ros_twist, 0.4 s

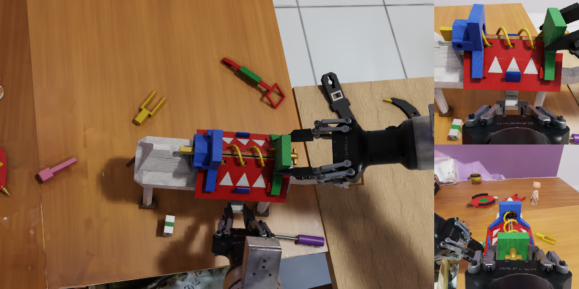R 525 3 184, 9 86 -50, 99 -10 0, 48. L 469 58 92, 70 -7 -71, -9 -100 2, 22. Camera 294 213 872, 34 -16 -93, -6 -99 14

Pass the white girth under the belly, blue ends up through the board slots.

right_twist: {linear: {x: 0.000, y: 0.000, z: 0.000}, angular: {x: 0.00, y: 0.00, z: 0.00}}
right_gripper: {position: 0.003}
left_twist: {linear: {x: 0.001, y: -0.001, z: 0.018}, angular: {x: 0.01, y: 0.00, z: 0.00}}
left_gripper: {position: 0.000}
